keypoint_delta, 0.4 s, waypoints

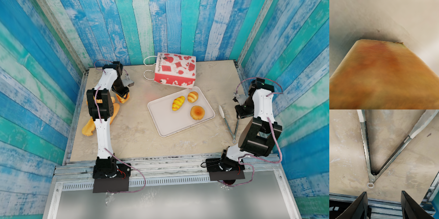R 394 844 430, 0 100 -1, 96 1 27, 34. L -292 933 638, 0 100 -1, 77 -1 -64, 48. Camera 980, -2 87 49, 100 2 0

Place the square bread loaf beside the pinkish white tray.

R500500501494500497503501500 L502435494466500528533499473
